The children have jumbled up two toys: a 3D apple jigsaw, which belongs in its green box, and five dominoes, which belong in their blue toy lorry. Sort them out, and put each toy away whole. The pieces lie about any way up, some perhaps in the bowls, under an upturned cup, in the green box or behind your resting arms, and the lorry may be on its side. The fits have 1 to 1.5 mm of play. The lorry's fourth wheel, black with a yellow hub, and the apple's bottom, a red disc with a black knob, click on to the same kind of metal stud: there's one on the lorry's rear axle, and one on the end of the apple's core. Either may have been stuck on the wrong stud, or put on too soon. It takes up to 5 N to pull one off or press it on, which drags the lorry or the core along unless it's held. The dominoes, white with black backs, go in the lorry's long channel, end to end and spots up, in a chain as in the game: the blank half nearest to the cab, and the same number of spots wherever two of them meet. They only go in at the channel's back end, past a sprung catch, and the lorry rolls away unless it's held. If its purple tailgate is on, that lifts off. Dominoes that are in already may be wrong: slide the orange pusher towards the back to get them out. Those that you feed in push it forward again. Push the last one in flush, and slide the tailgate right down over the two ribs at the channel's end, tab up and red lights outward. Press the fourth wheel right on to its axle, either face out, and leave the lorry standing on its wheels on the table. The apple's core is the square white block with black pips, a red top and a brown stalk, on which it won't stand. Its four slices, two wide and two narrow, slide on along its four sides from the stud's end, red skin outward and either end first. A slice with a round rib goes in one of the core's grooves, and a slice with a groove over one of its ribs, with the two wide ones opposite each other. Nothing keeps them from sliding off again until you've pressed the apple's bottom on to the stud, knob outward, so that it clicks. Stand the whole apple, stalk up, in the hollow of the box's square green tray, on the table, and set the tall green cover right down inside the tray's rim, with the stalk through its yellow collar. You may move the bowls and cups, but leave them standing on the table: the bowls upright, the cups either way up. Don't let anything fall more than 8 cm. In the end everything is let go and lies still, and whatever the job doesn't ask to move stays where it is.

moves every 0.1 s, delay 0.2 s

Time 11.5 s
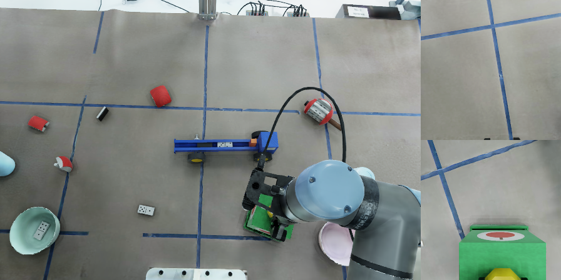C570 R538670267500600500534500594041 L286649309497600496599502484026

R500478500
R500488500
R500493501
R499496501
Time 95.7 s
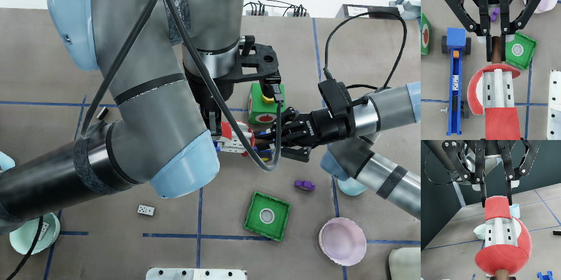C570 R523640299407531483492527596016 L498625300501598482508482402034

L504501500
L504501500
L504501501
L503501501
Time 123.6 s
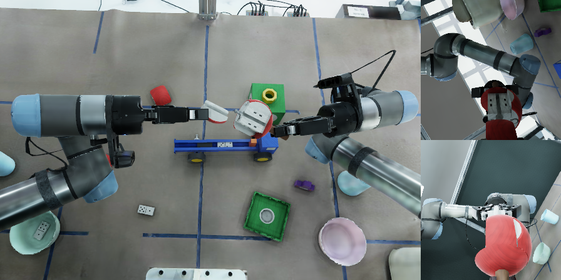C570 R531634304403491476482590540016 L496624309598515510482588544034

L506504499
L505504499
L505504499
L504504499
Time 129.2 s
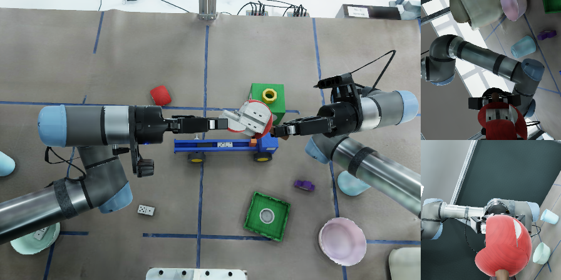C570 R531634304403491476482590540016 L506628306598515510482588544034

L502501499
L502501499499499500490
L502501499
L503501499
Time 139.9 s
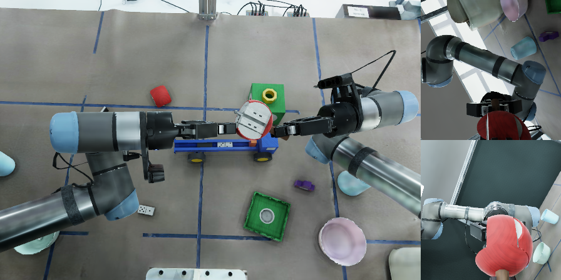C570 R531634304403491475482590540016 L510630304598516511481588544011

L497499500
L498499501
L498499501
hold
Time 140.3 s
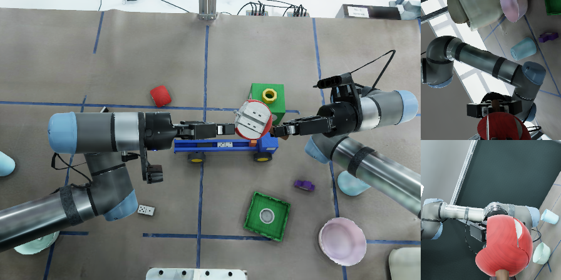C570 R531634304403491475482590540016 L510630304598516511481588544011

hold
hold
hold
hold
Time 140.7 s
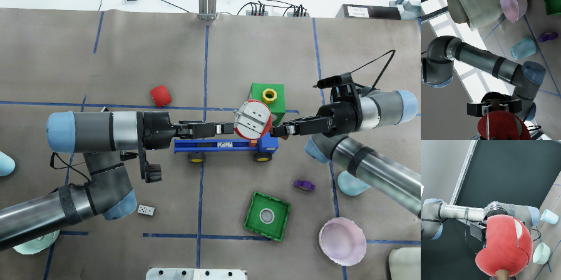C570 R531634304403491476482590540016 L509630304598516511481588544011

L497499500
L492498500
L489498500
L486497500
L486497500
L487497501
L488497501
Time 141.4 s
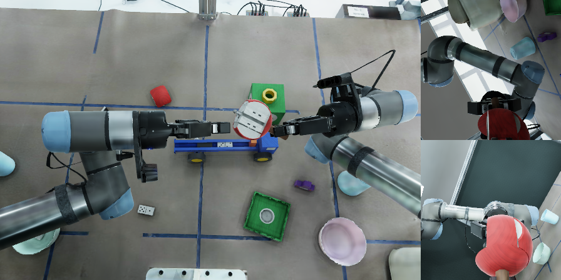C570 R531634304403491476482590540016 L507629304598516511481588544011

L489498501
L490498500
L491498500
L492498500
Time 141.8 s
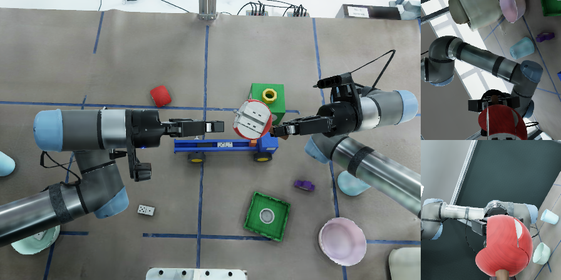C570 R531634304403491476482590540016 L504628304598516511481588544011

L492498500
L493498500
L494499500
L494499500
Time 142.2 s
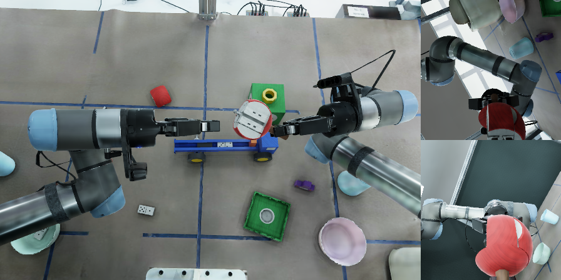C570 R531634304403491476482590540016 L502628304598516511481588544011

L495499500
L495499500
L496499500
L496499500
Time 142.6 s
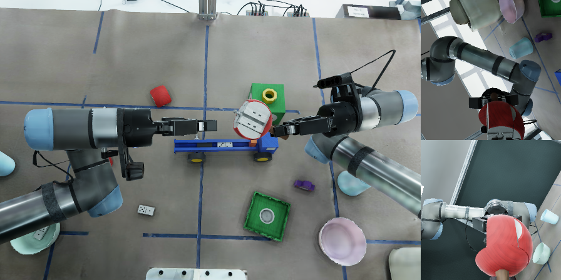C570 R531634304403491476482590540016 L500628304598516511481588544011

L496499500
L496499500
L496499500
L496499500
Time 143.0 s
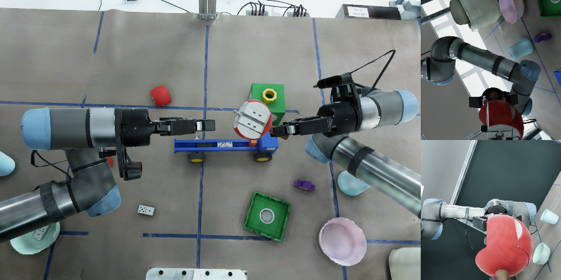C570 R531634304403491476482590540016 L500627305598516511481588544011

L496499500
L496499500
L497499500
L498500500
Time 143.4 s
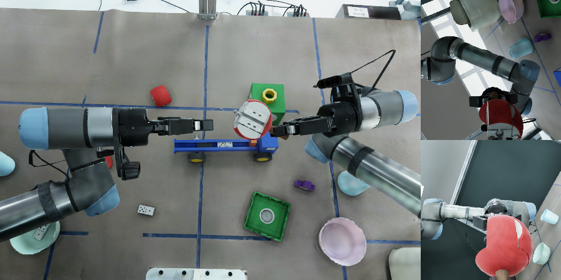C570 R531634304403491476482590540016 L499627305598516511481588544011

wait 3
L500502501
L502506506499499503500
L504514514498497506500
L507524525496495511500
L509533535494492515500
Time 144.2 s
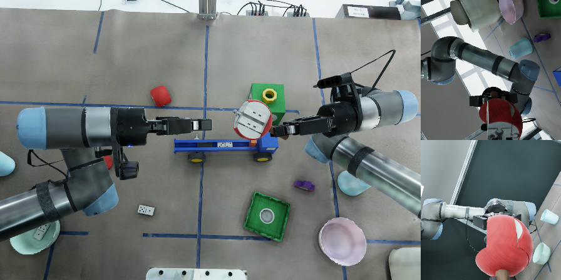C570 R531634304403491476482590540016 L498627305598516511480588543011

L509542545493490519500
L507551553491488523500
L504558560490486526500
L498564566488484529500
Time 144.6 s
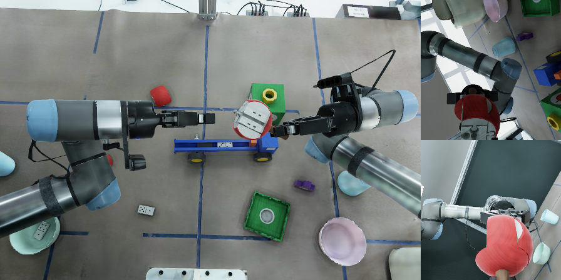C570 R531634304403491476482590540016 L500635312595528516468587538011

L491568569487482531500
L482570571486480533500
L473570571485478534500
L464568569484477535500
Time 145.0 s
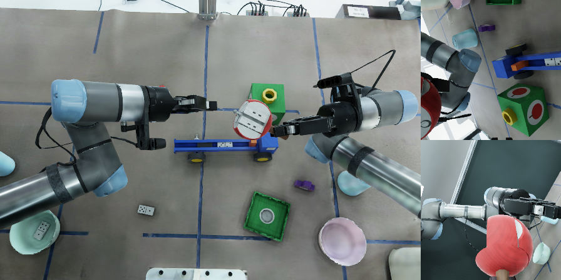C570 R531634304403491476482590540016 L500650328583551524444579526011

L455564566484477535500
L447559561483476534500
L441552555483476533500
L437545547483476532500
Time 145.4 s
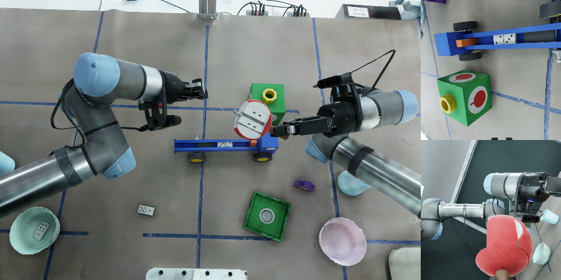C570 R531634304403491476482590540016 L493666345559575529421561504011

L434538540484476531500
L434530533485477529500
L436523526486478527500
L440516519487480524500
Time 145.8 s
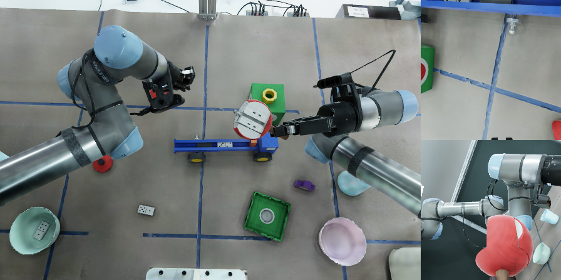C570 R531634304403491476482590540016 L478678357530591527409536481011

L446511514488482522500
L453506510490485518500
L462503506492488515500
L473501504494491510500
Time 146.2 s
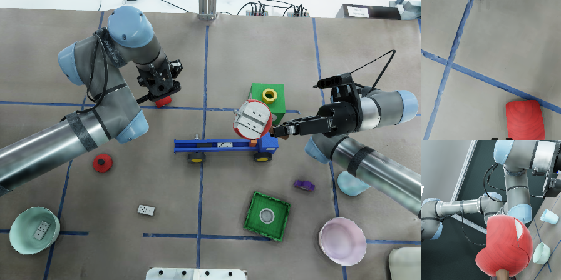C570 R531634304403491476482590540016 L464683363506598520408513462011

L483500502496494507500
L491500501498497504500
L496500501
hold
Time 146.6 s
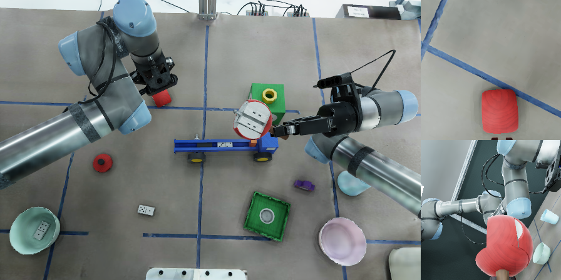C570 R531634304403491476482590540016 L456684364495599515411502454011

hold
hold
hold
hold
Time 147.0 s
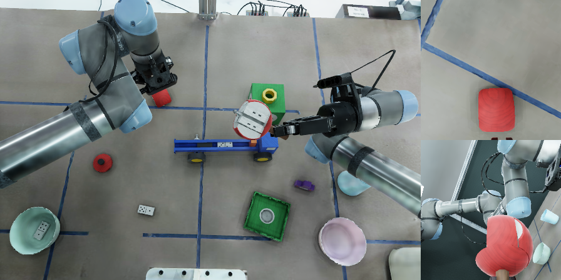C570 R531634304403491476482590540016 L455684364493599514412501453011

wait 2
L501505498500499499540
L503511496500499499540
L504516495499499499540
L505520493499499499540
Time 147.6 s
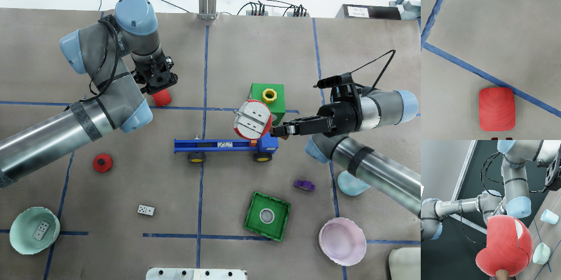C570 R531634304403491476482590540016 L455684364493599514412501453011

L505521492499499499540
L505520492499499499529
L505518493500499499516
L505517493500499499516
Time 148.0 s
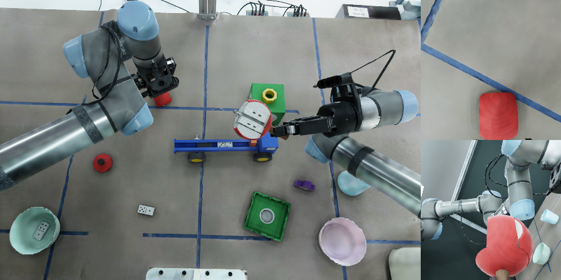C570 R531634304403491476482590540016 L456688363494599514412501452051

L505515494500499500505
L503514495
L502513496
L502512498
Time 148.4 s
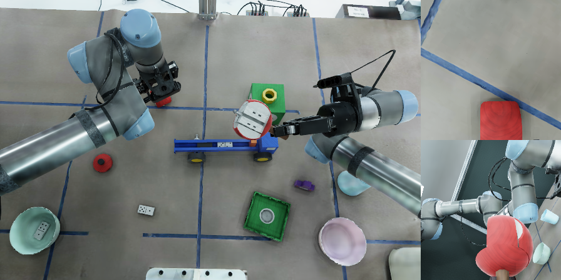C570 R531634304403491476482590540016 L457691362494599514412502452066

L502511498
L501510499
L501509499
L501509499
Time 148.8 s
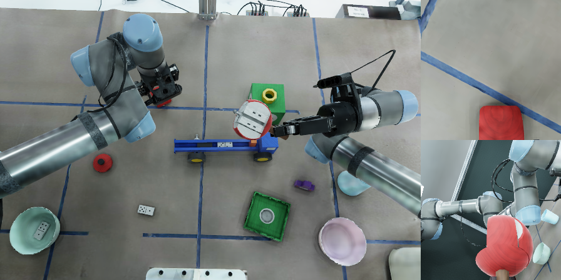C570 R531634304403491476482590540016 L457694362494599514413501451066

L501508499
L501507498
L501507498
L501506498
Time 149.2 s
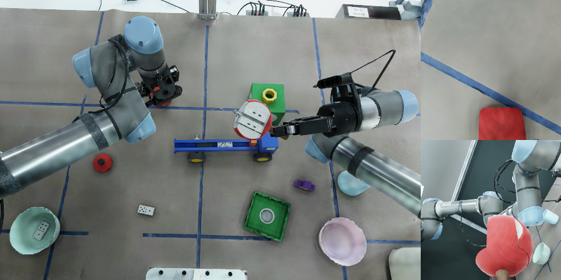C570 R531634304403491476482590540016 L457696362494599514413501451066

L501506498
L501506499
L502505499
L502505499
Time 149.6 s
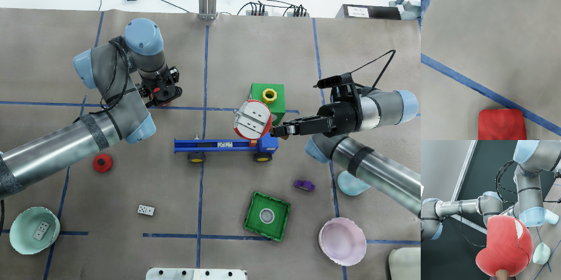C570 R531634304403491476482590540016 L457697362494599514413501451066

L502505498
L501505498
L501505498
L501505498
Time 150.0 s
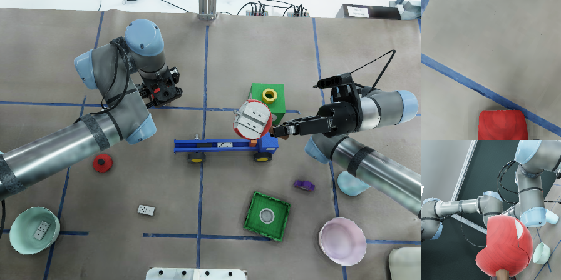C570 R531634304403491476482590540016 L457698362494599514413501451066

L501505499
L501504499
L501503498
L501502498
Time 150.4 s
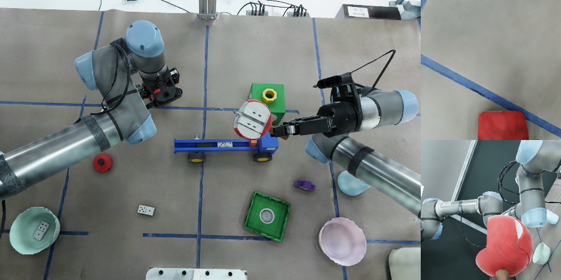C570 R531634304403491476482590540016 L457699362494599514413501451066

L501502498
L501502498499500499460
L501501499499500499460
L500501499499500500460
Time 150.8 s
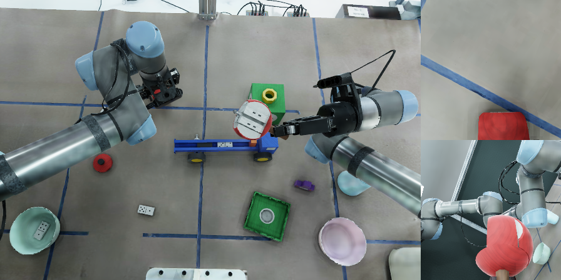C570 R531634304403491476482590540016 L457699362494599514413501451066

hold
L500500500500500500460
L499500500500500500460
L500500500500500500460
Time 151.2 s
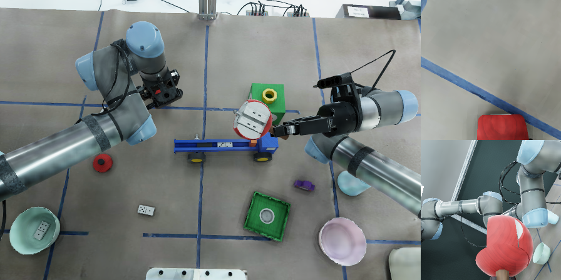C570 R531634304403491476482590540016 L457700362494599513413501451052

L500500500500500500460
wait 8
L499480500
L499460500
L499440501
L497427502
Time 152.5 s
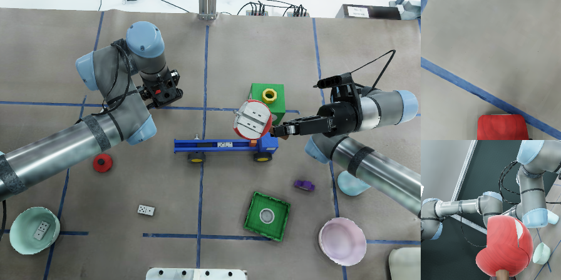C570 R531634304403491476482590540016 L458699362494599513413501451052

L497421501
L497418501
L497417501
L497416501
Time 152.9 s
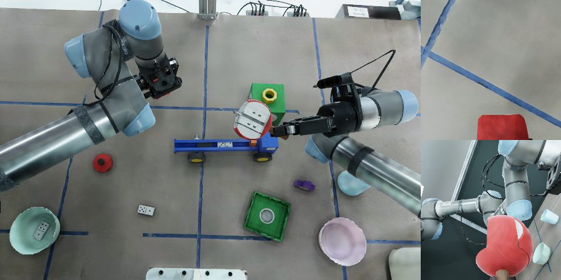C570 R531634304403491476482590540016 L458683362494599513413501452052

L497436501
L499454501
L500472501
L500485501
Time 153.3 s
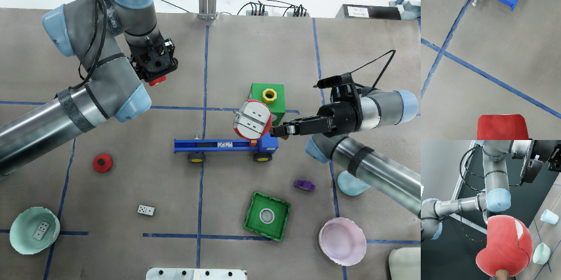C570 R531634304403491476482590540016 L457665362494599513413501451052

L500491501
L500495502
L499496502
L499498501
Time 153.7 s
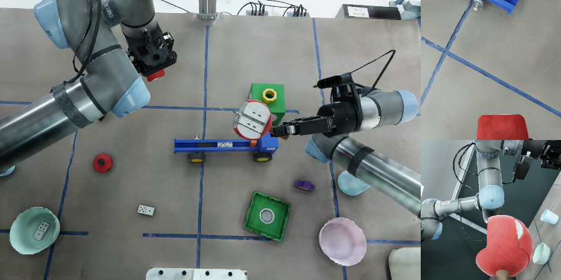C570 R531634304403491476482590540016 L458660362494599513413501451052

hold
hold
hold
hold
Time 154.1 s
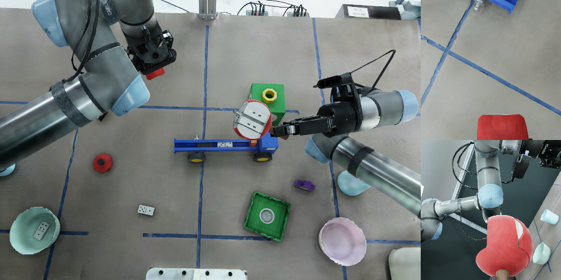C570 R531634304403491476482590540016 L457659362494599513413501451052

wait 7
L506498497500502501490
L520492489500507503490
L541481476499514506490
L564466459499524509490
L583451442498532513490
L593437426497539515490
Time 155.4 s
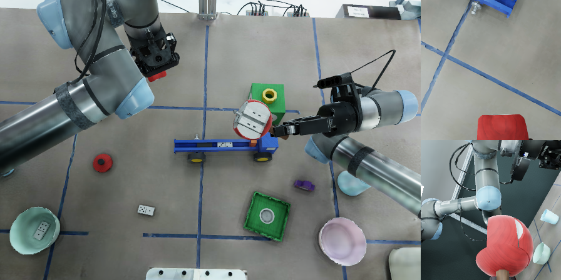C570 R531634304403491476482590540016 L461659360492599513410499456052

L574447439498532513490
L573438431497535514490
L568432426497537514490
L565424420496540515490
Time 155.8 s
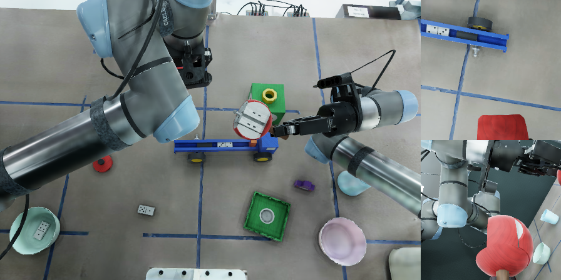C570 R531634304403491476482590540016 L480647344485598515402488482052

L550438436497532512490
L542438439496530511490
L532445447497526510490
L525454457497521508490
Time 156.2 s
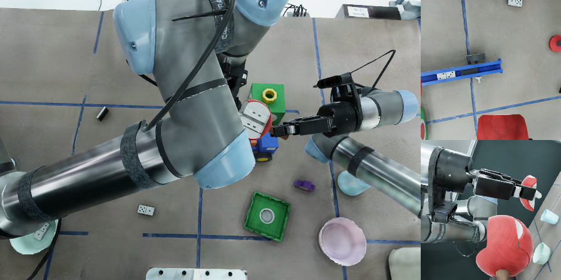C570 R531634304403491476482590540016 L494632327478596518404476511052

L517466469498515506490
L511478481499509503490
L506487490499505502490
L504492495
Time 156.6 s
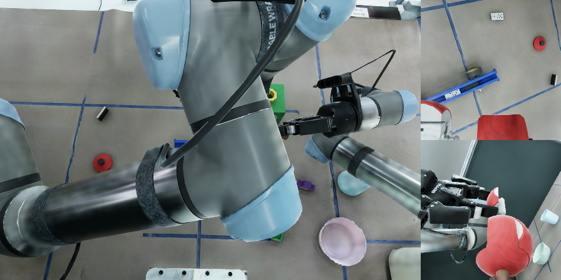C570 R531634304403491476482590540016 L500621316474595520409469529052

L502495498
L502496499
L501497499
L501498500
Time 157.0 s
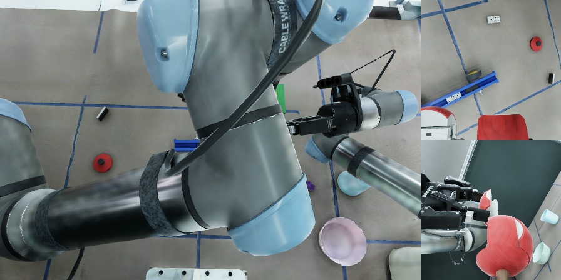C570 R531634304403491476482590540016 L501619314474594520411468532052

hold
hold
hold
hold
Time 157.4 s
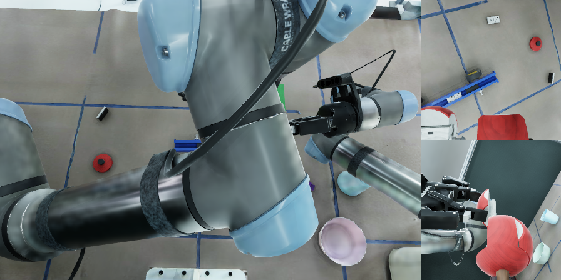C570 R531634304403491476482590540016 L501618314474594520411468532052

hold
L501502499501499498490
L501504498502499497490
L503504497502499497490
L505505496
L506505496
L506505497
L506504497
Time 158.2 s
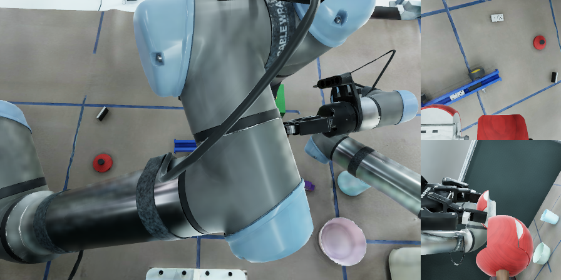C570 R531634304403491476482590540016 L502619314476595521410470531052

L506504498
L506503498
L506502498
L506502498
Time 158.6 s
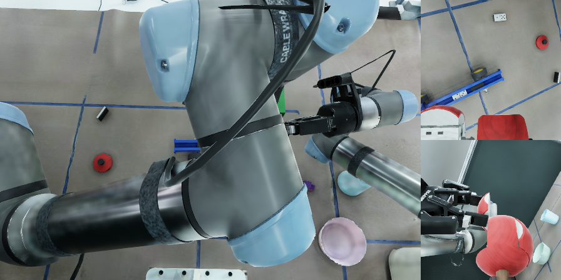C570 R531634304403491476482590540016 L504620313476595521410470531052

L506502498
L505502498
L505502498
L505501498
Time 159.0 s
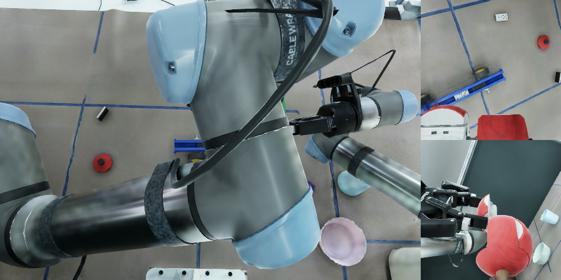C570 R531634304403491476482590540016 L505620313476595521410470531052

L504501498
L504501498
L504501498
L504501498
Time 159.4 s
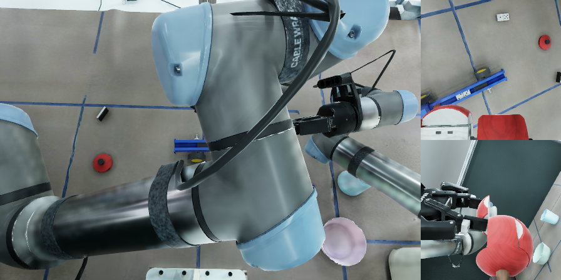C570 R531634304403491476482590540016 L506621312476595521410470531052

L504502498
L505502498
L505502498
L504501499
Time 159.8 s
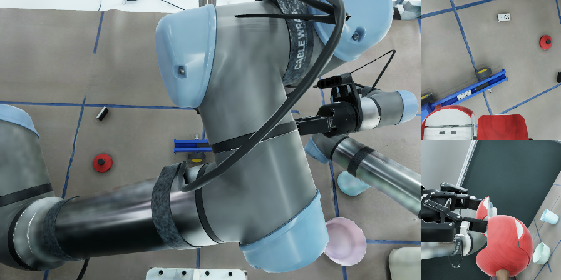C570 R531634304403491476482590540016 L507621312476595521410470531052

L502501499
hold
hold
hold
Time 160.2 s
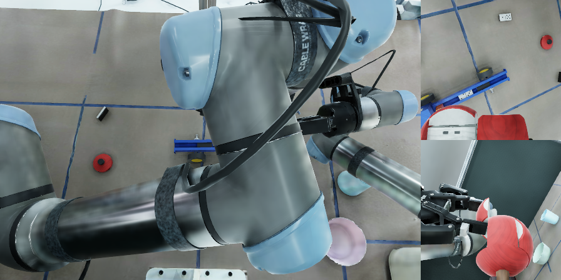C570 R531634304403491476482590540016 L508621312476595521410470531052

L501500499499500500490
L501501499498500500490
hold
L502501500
hold
L501500501
L502500500
hold
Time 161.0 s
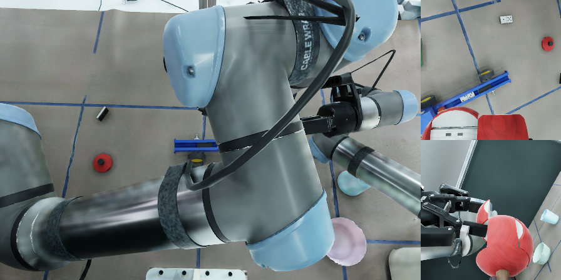C570 R531634304403491476482590540016 L508622311476595519410471532052

L502500500
L503500500
L503501499
L504501499
L504501498
L504501498
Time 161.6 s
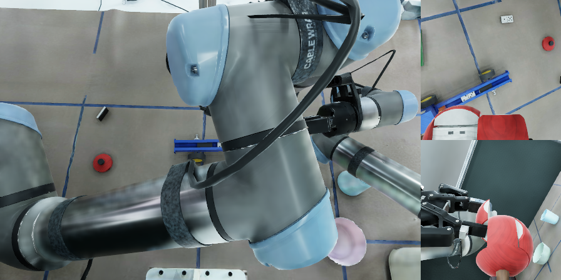C570 R531634304403491476482590540016 L509622311476595519410471532052

L504501498
L503501499
L503501499
L503501499
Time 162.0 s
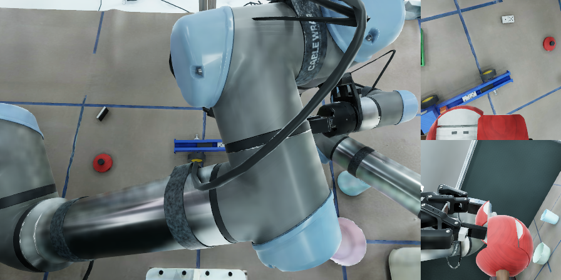C570 R531634304403491476482590540016 L510622311476595519410471532052

L504501499
L504501498
L504501498
L504501498
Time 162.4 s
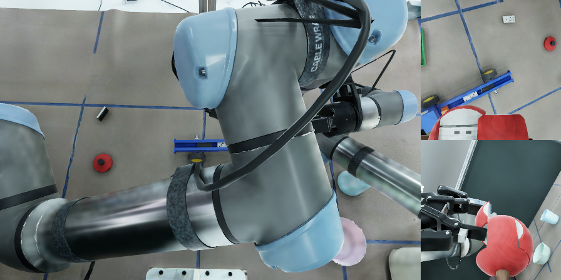C570 R531634304403491476482590540016 L511622311476595519410471532052

L504501498
L504501499
L504501499
L504501499
